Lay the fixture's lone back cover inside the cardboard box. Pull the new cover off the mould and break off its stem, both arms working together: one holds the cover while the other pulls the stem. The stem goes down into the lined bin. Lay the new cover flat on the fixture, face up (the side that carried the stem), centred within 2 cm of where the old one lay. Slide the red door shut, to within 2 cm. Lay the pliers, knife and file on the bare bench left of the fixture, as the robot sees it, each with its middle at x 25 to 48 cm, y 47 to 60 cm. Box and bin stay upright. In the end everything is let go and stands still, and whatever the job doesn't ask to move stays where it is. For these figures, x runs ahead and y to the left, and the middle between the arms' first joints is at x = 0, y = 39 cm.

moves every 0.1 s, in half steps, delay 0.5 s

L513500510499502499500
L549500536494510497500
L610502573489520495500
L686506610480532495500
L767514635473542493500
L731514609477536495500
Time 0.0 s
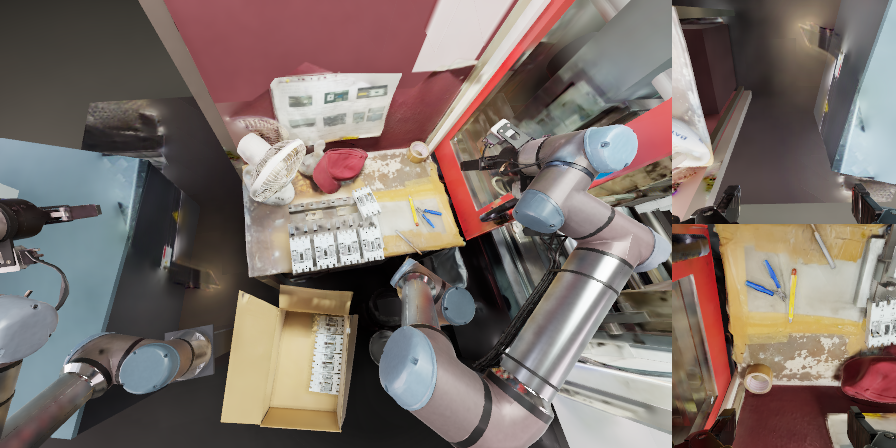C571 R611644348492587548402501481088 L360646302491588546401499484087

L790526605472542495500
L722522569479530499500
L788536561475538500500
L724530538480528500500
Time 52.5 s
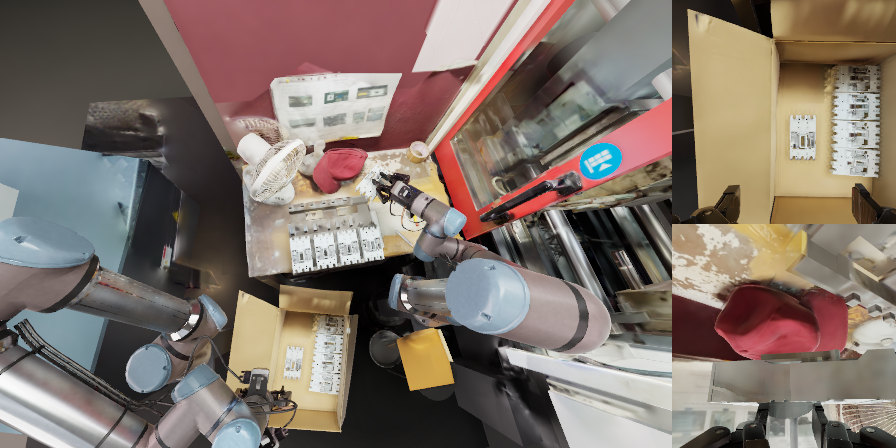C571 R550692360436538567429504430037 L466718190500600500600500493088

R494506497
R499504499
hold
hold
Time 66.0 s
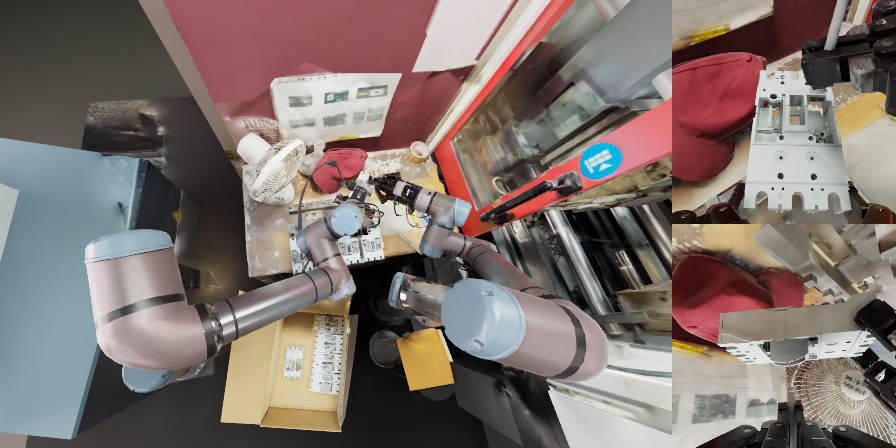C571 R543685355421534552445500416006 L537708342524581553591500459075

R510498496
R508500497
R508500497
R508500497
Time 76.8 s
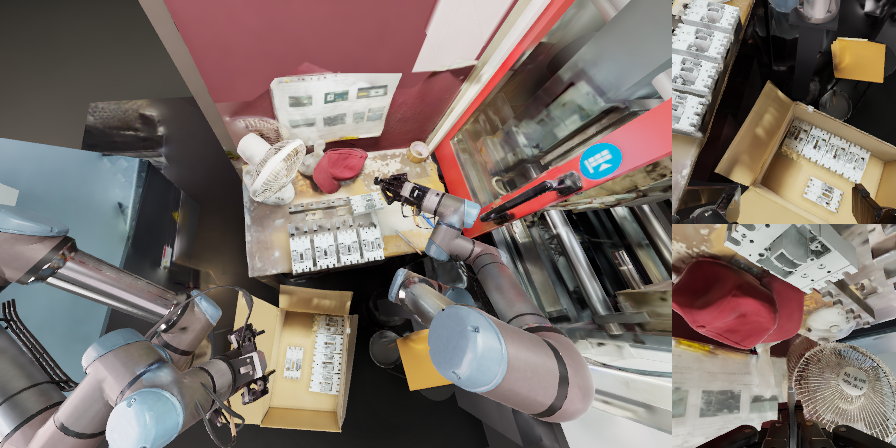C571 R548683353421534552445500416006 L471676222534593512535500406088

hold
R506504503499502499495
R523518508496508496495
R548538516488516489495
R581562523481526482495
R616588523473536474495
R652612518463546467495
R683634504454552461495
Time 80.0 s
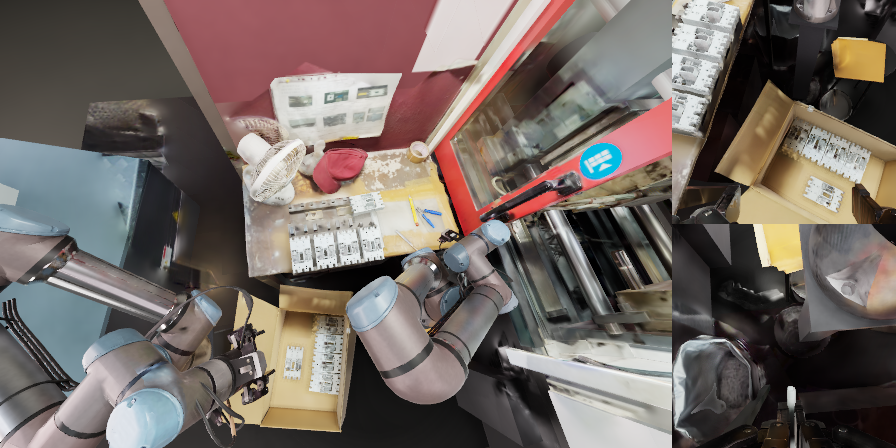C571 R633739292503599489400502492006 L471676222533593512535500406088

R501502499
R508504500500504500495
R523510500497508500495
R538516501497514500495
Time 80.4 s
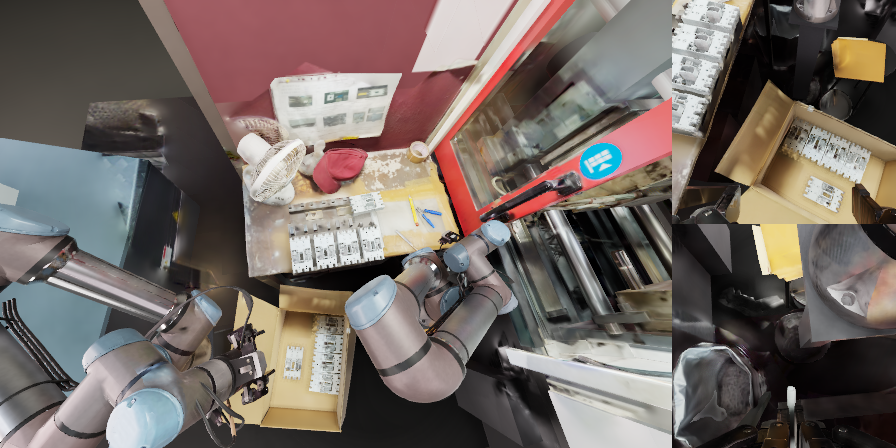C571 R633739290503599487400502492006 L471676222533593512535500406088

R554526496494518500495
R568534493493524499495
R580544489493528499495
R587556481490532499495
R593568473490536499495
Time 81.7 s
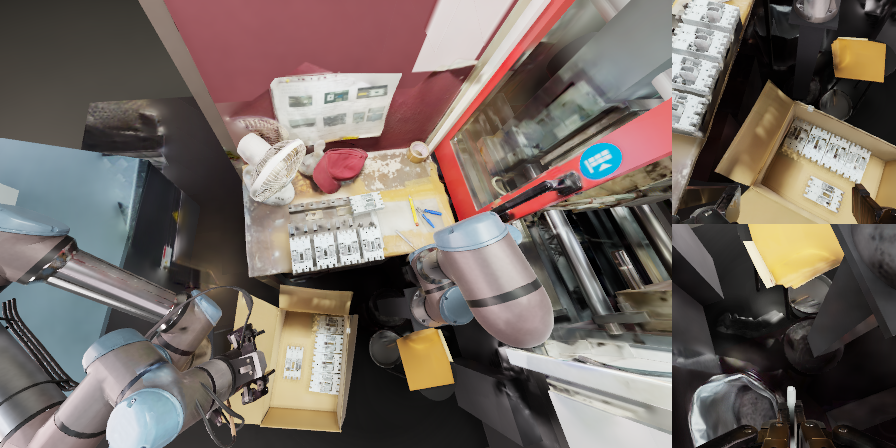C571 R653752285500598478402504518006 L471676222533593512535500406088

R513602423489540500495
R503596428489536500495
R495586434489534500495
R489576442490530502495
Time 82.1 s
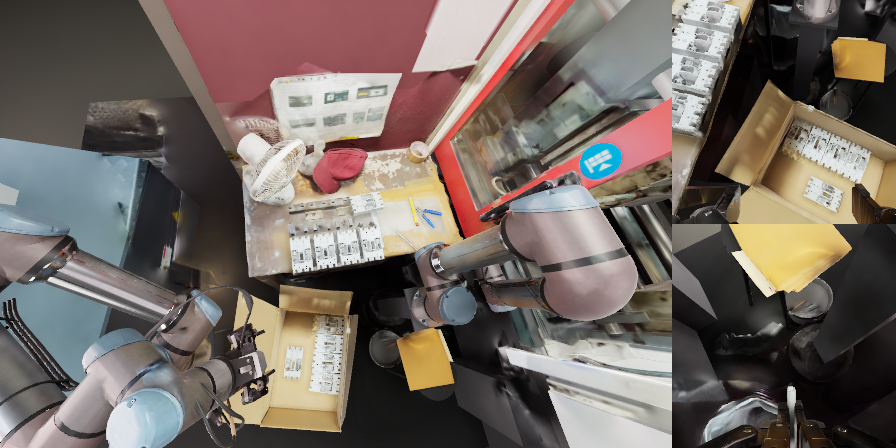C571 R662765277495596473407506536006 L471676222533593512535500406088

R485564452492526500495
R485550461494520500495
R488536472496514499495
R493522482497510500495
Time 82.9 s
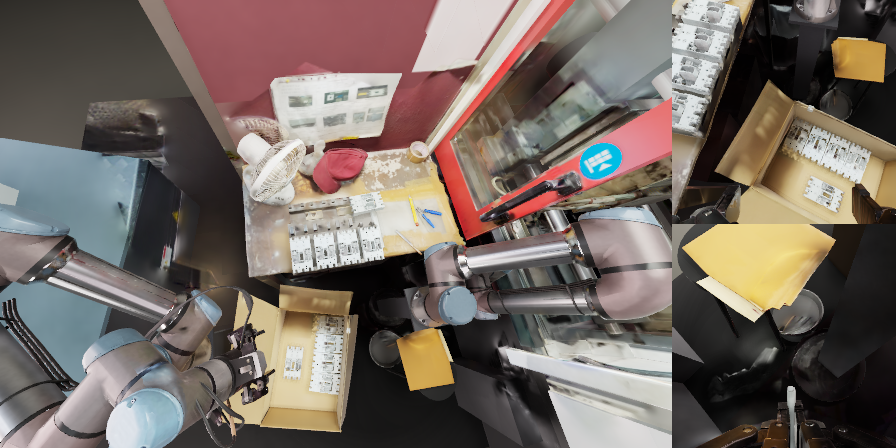C571 R663785262487593467420510559006 L471676222533593512535500406088

hold
R507506507503500497495
R522518529510506490495
R541532559519512477495
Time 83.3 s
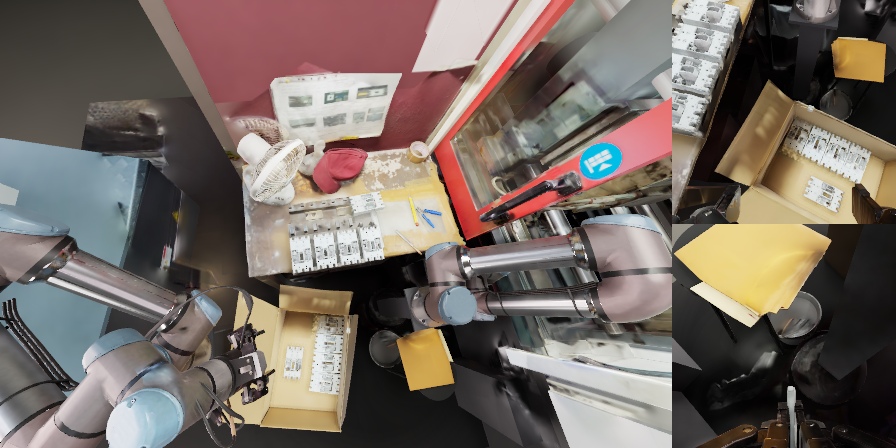C571 R662787260485593466422510561006 L471676222533593512535500406088

R563548594532518467495
R579556626544524457495
R588558648553526451495
R586550661559526451495
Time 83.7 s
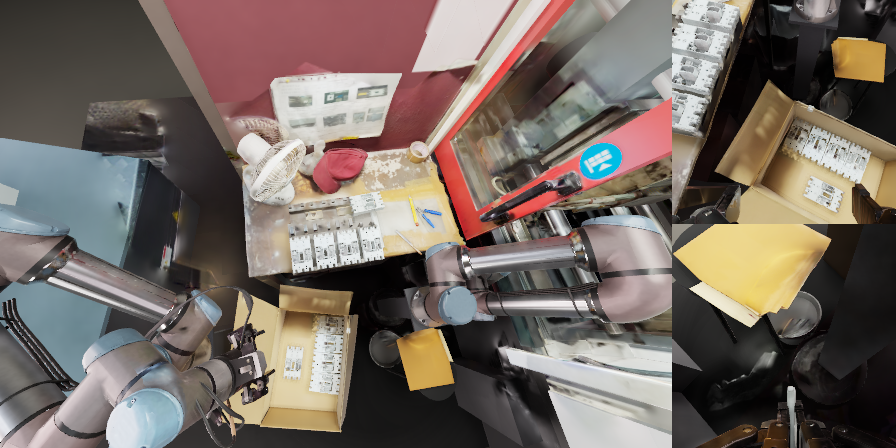C571 R662788260486593466422510562006 L471676222533593512535500406088

R576538660559524456495
R561526645553520462495
R542516615543514472495
R525508577528508483495
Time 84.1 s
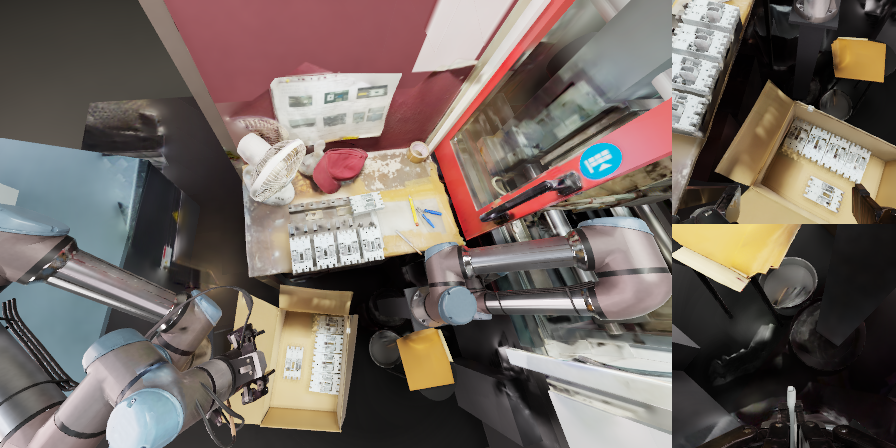C571 R669793270495597478428512569006 L471676222533593512535500406088

R514502546518504490495
R506500525510502496495
R502500513
R500500506
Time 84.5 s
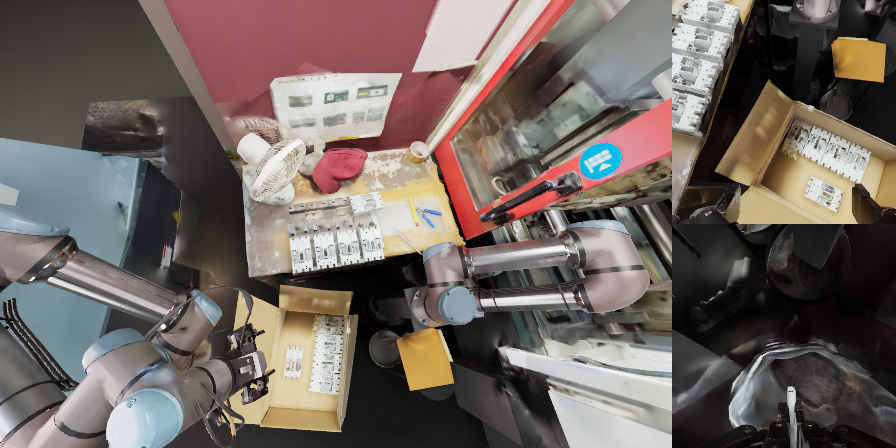C571 R679798288513599501438508578006 L471676222533593512535500406088

hold
hold
hold
hold
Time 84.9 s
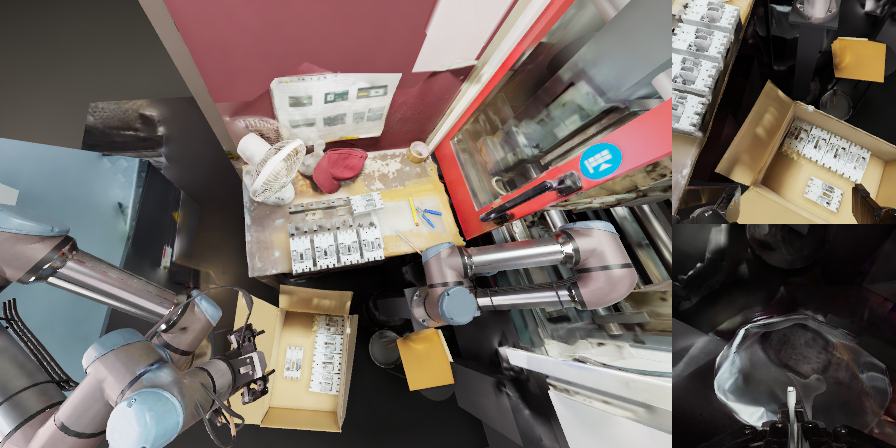C571 R681799295519598510441504580006 L471676222533593512535500406088

hold
R500500500500500500517
R500500500500500500517
R500500500500500500517
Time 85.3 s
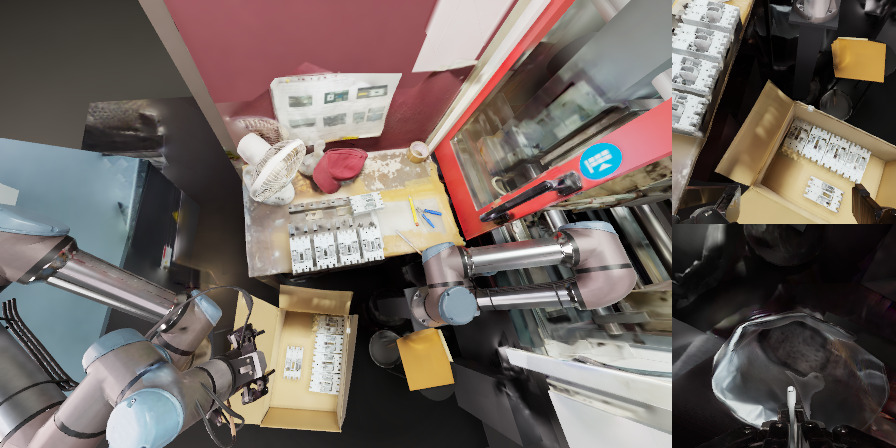C571 R681799296519598511441503581006 L471676222533593512535500406088

R500500500500500500517
R500500500500500500509
hold
hold
hold
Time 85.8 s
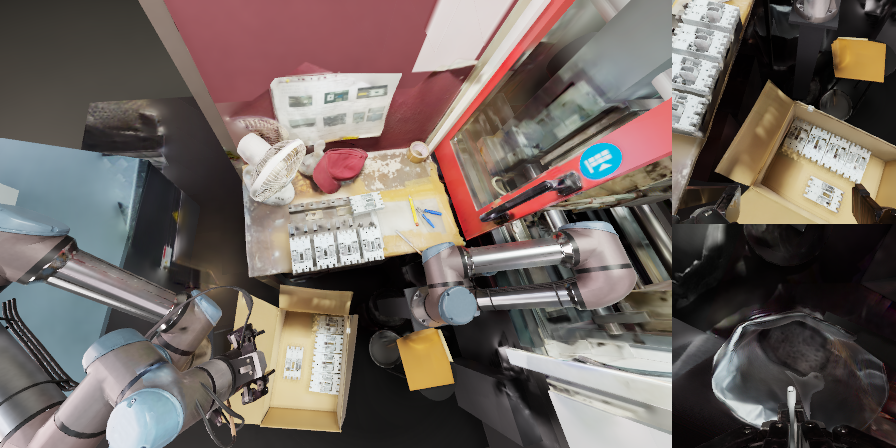C571 R681799296519598511441503580010 L471676222533593512535500406088

hold
hold
hold
hold
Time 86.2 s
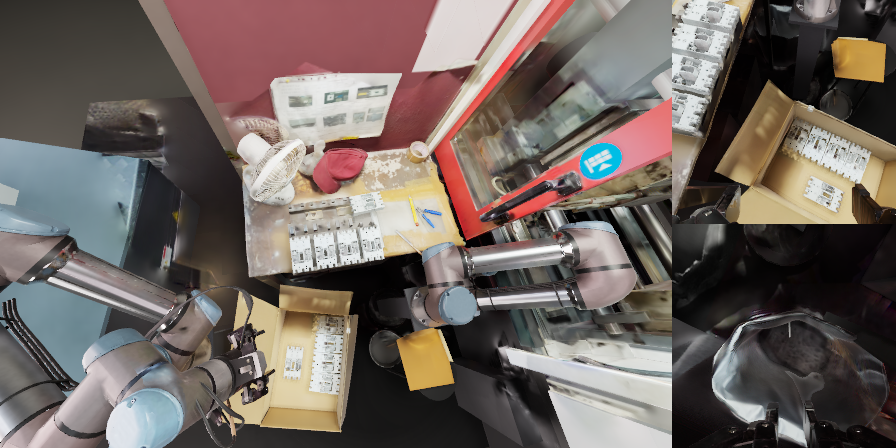C571 R681799296519598511441503580023 L471676222533593512535500406088

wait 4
R497498492496498501500
R490496468487496507500
R478492437475492515500
R463484400461488523500
R444474368450482535500
R426460349443476542500
R414446339441472549500
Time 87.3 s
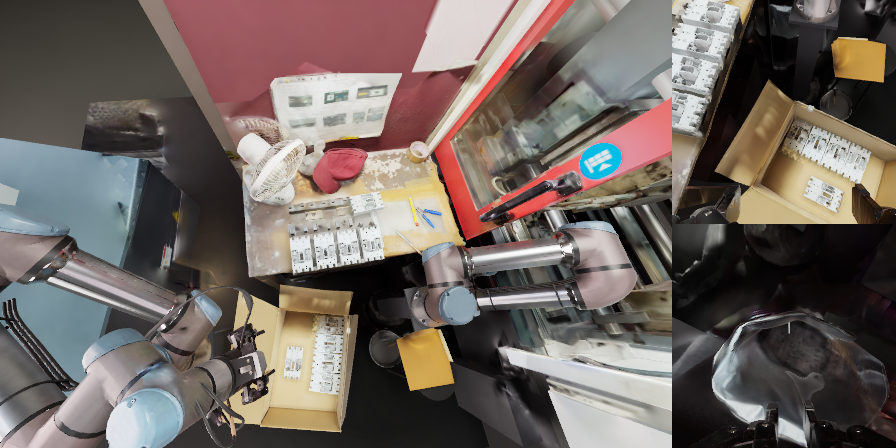C571 R681799295519598510441503580023 L471676222533593512535500406088

R408438345446470551500
R413436366453472546500
R430446397464478537500
R454462433476486524500
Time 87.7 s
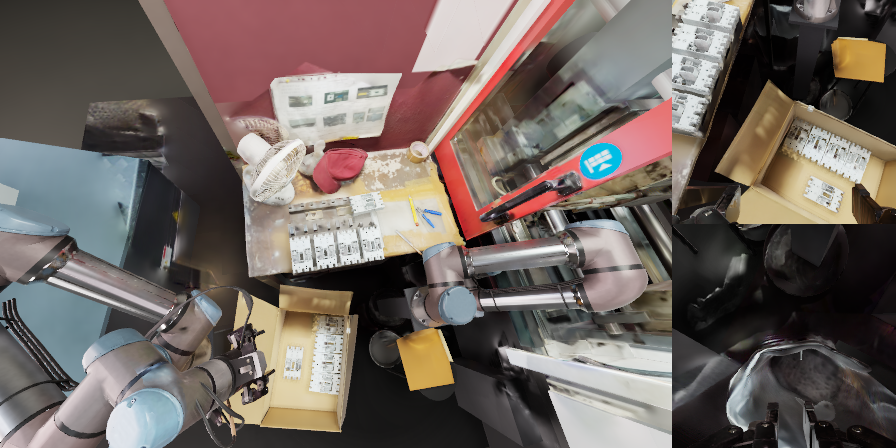C571 R677798285510599497436509577023 L471676222533593512535500406088

R471476461486492514500
R485486480493496507500
R493494490
R497496494
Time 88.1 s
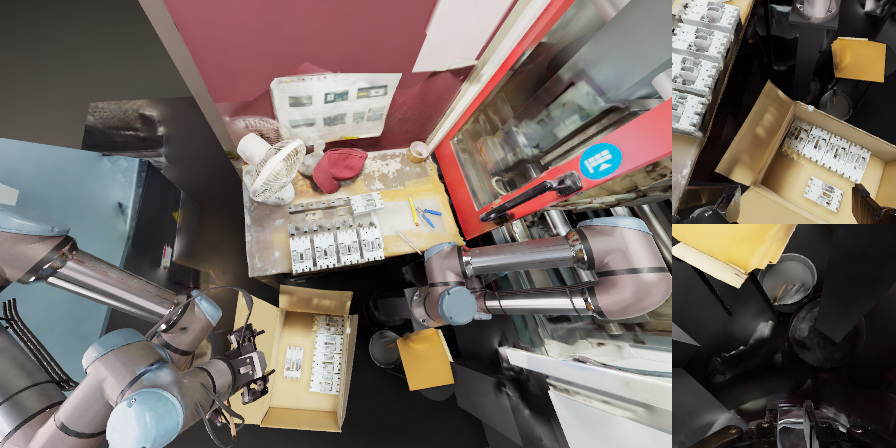C571 R667791267492596474426512566023 L471676222533593512535500406088

hold
hold
hold
hold
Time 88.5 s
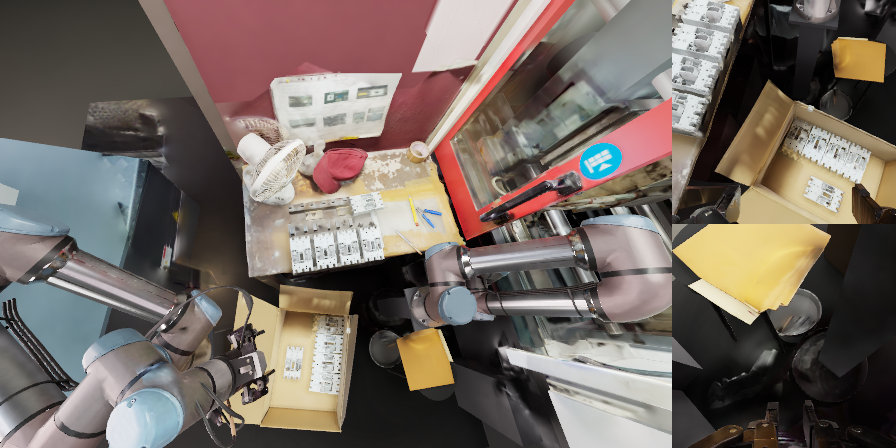C571 R662788260486593466422511562023 L471676222533593512535500406088

R501498504
R504492507503496500500
R507484515503492500500
R512472525506488500500
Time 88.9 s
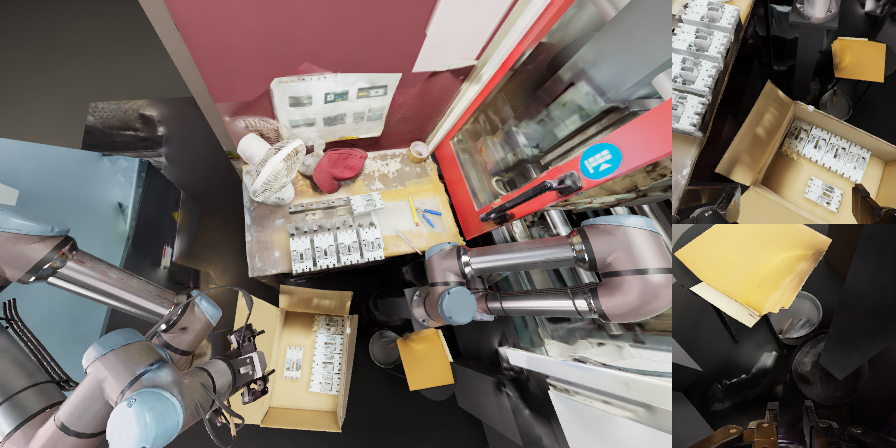C571 R662787260486593466422511562023 L471676222533593512535500406088

R515460537506482500500
R515446545508478500500
R514434555508472500500
R511422563510468498500
R501410571511466500500
R491402575513462498500
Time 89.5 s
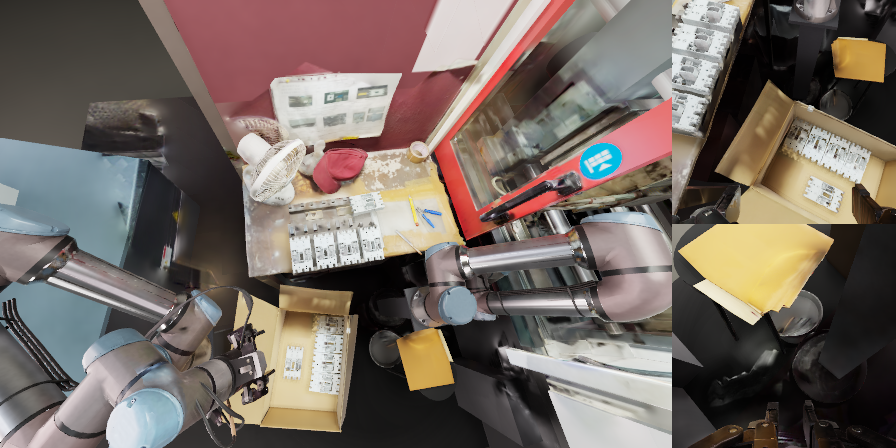C571 R663786261486593466420510560023 L471676222533593512535500406088

R479396580514460500500
R466392578514458500500
R451390577514456500500
R438392573514456500500
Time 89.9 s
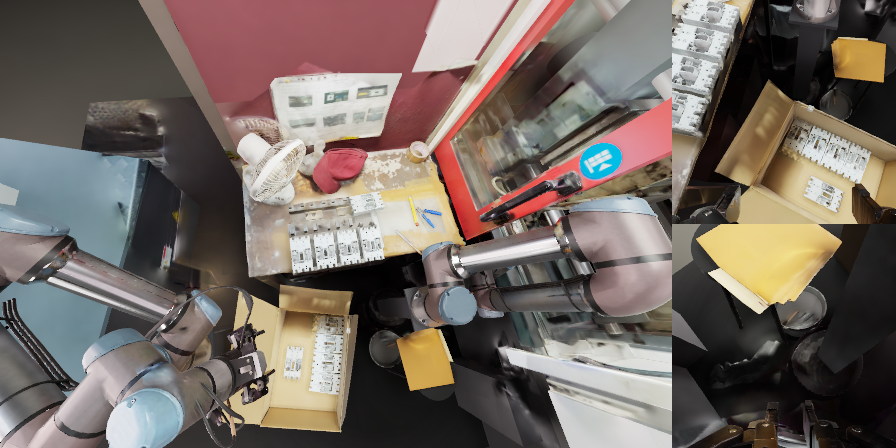C571 R664778267490594468414508551023 L471676222533593512535500406088

R426396568514456500500
R416402558514456500500
R409408551513458501500
R405418541513460501500
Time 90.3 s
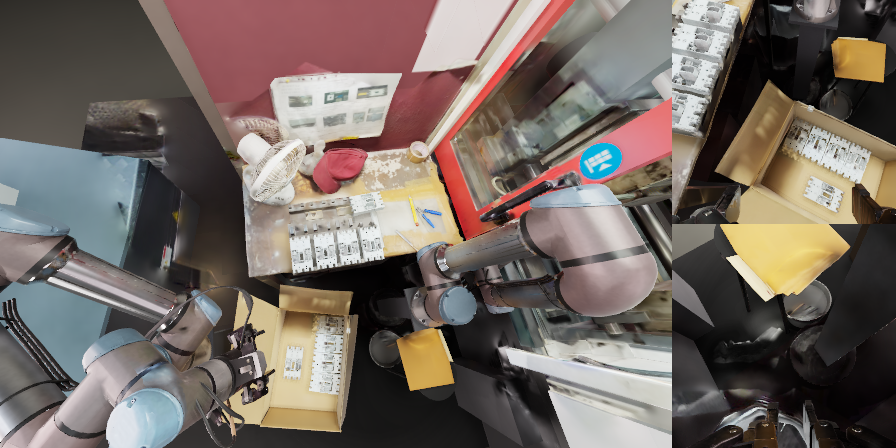C571 R662766276495596472407506537023 L471676222533593512535500406088

R404428533513462501500
R408438523511466503500
R415448516510470501500
R425458511509474503500
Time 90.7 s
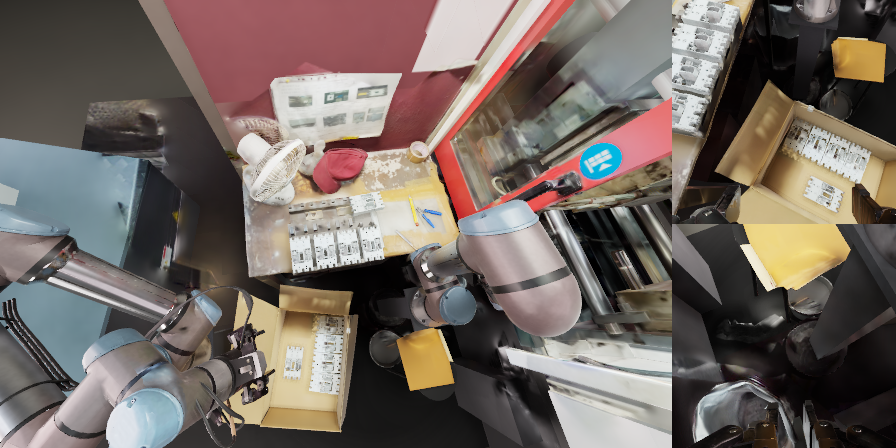C571 R654753285500597477402504519023 L471676222533593512535500406088

R439468508507478501500
R456478505504484501500
R472486503503490500500
R484490502
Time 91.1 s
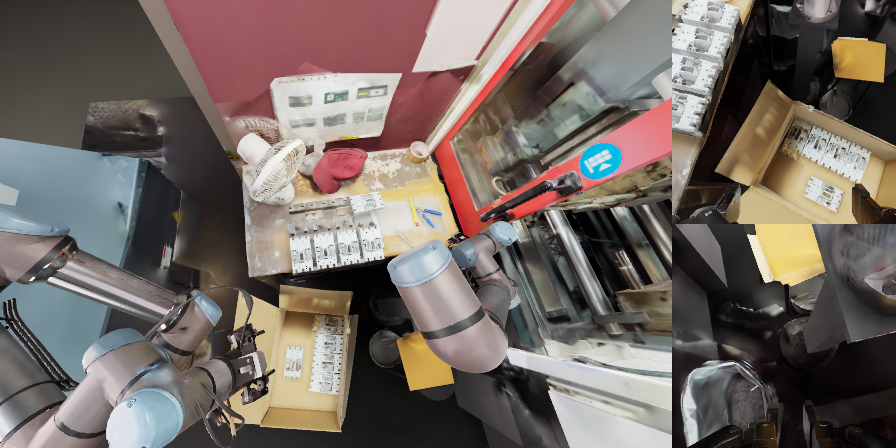C571 R643744289502598482400503504023 L471676222533593512535500406088

R493494502
R497496503
hold
hold
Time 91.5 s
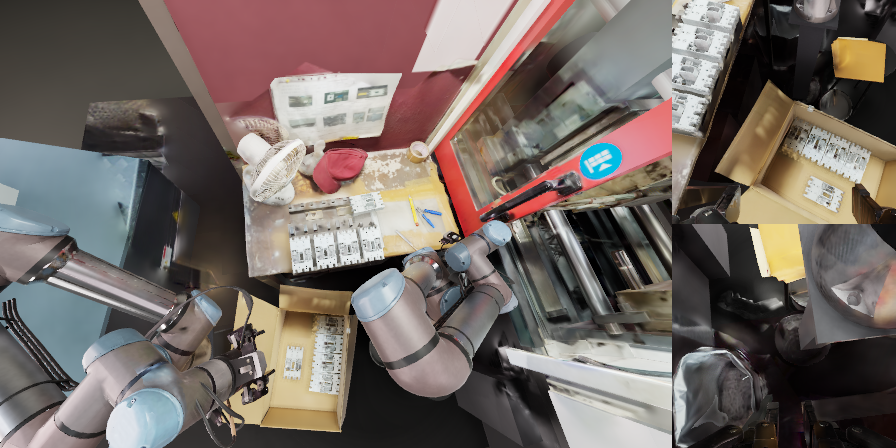C571 R635740290503599486400502494023 L471676222533593512535500406088

hold
R500492506
R502472516500494497500
R499442533500486494500
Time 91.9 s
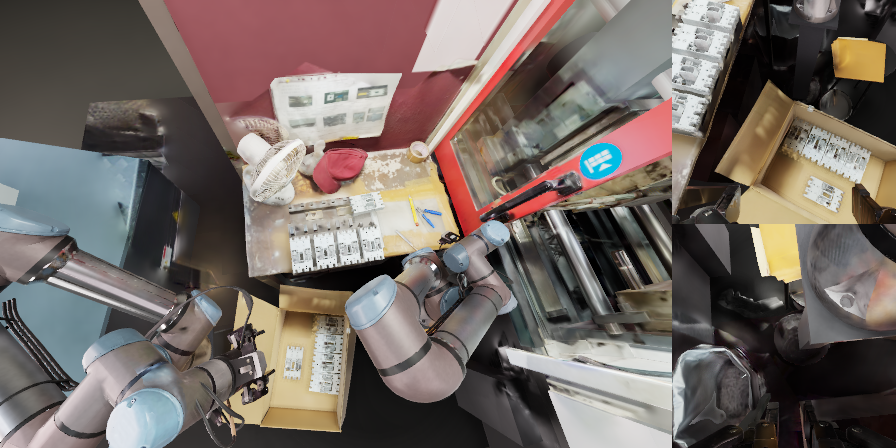C571 R633739290503599486400502493023 L471676222533593512535500406088

R493408554500478489500
R483372575500470486500
R466342595501464482500
R445318609504458479500
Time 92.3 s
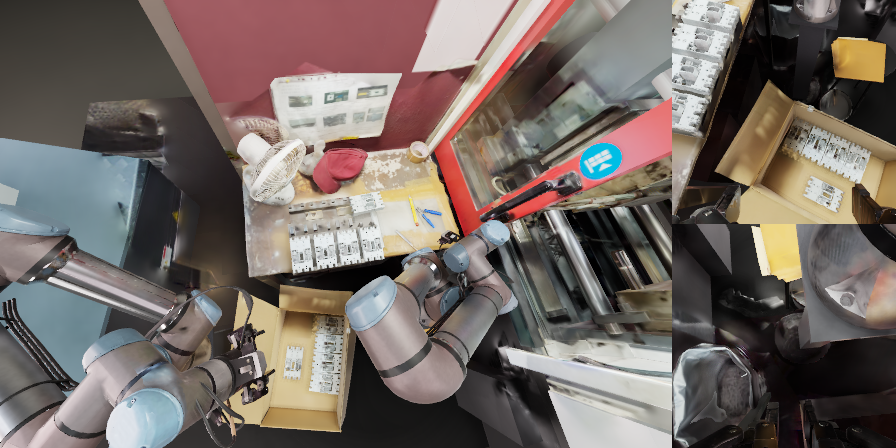C571 R633739290504599486400503492023 L471676222533593512535500406088

R421304613507456479500
R402300611510454479500
R387306600511456480500
R384322583512460481500
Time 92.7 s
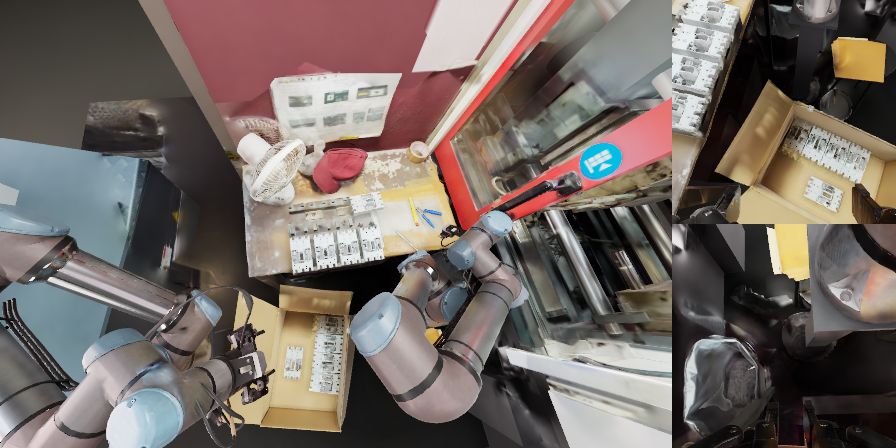C571 R633729296509599487401506484023 L471676222533593512535500406088

R392350563511466486500
R415386543510474490500
R442426525506484494500
R465458513504490496500
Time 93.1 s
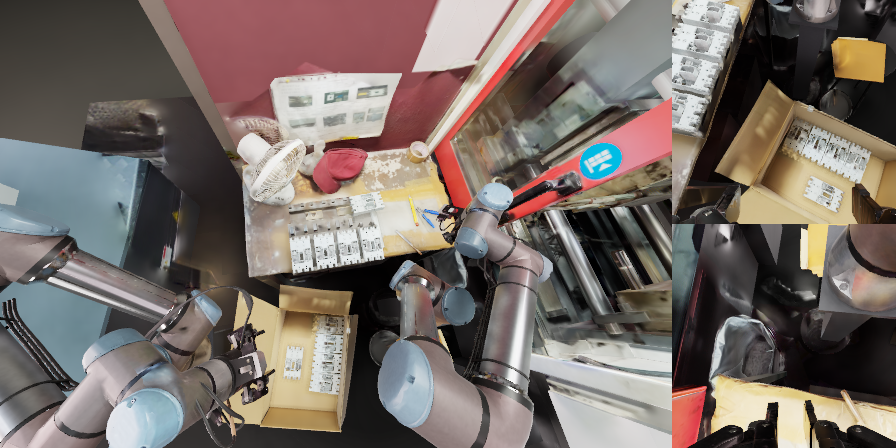C571 R625706309519598492407515467023 L471676222533593512535500406088

R483478506
R492490503
R497496500
hold
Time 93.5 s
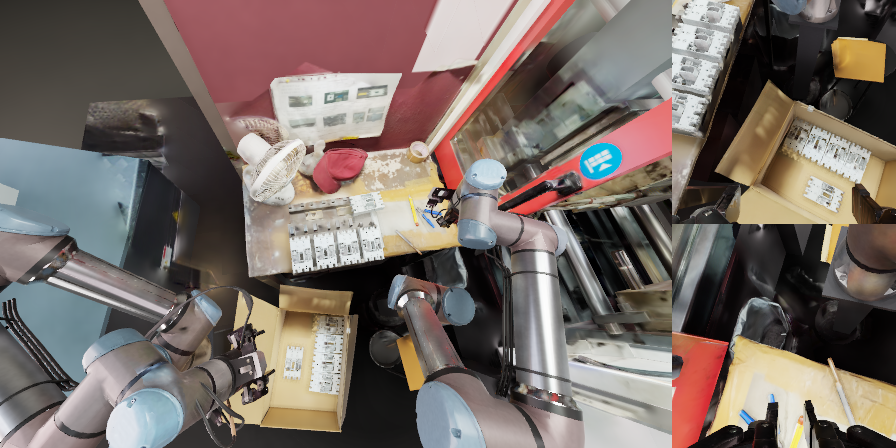C571 R612687318526597500414523455023 L471676222533593512535500406088

hold
hold
hold
R516490507494502497500
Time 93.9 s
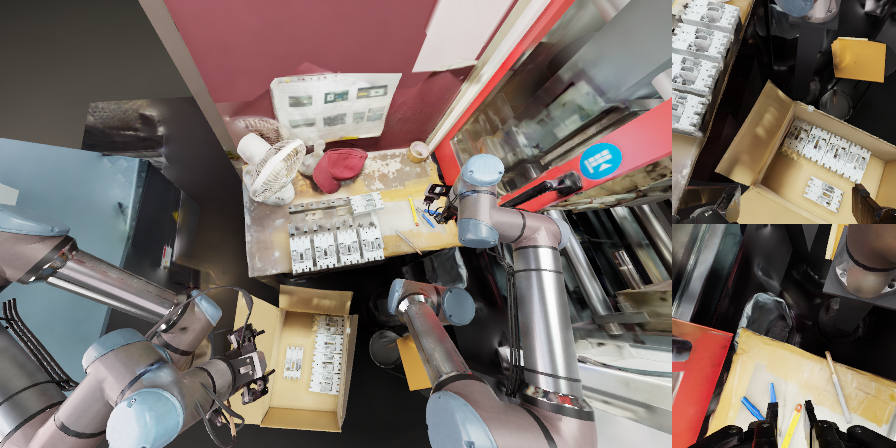C571 R609683319527596502416525452023 L471676222533593512535500406088

R554464524483502486500
R607426550467504471500
R657392576450502457500
R690372600438500449500
R656396583448498459500
R649402588451496461500
R619426573461496471500
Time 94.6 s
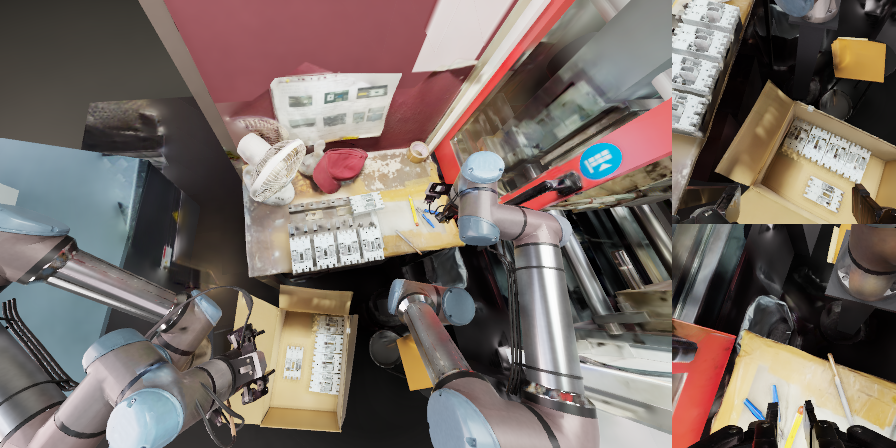C571 R611682320530596499416526452023 L471676222533593512535500406088

R584448554473498479500
R553468534483498486500
R529482519490500493500
R514492508
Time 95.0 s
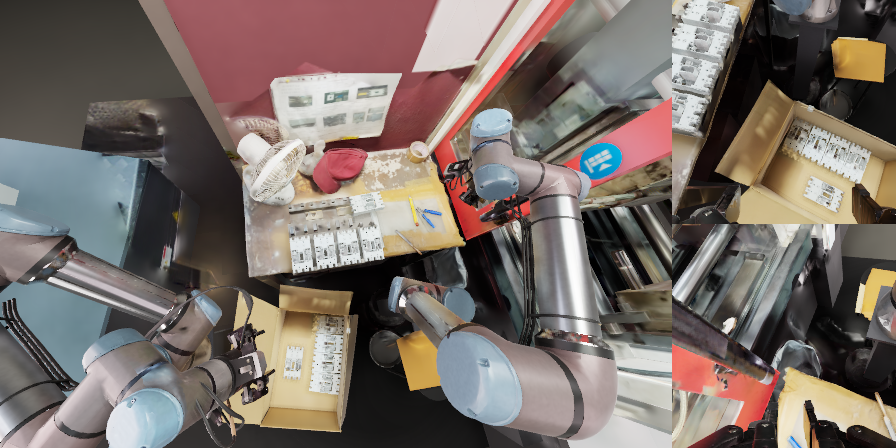C571 R630668330546586479421530446023 L471676222533593512535500406088

R507496504
R503498503
hold
hold
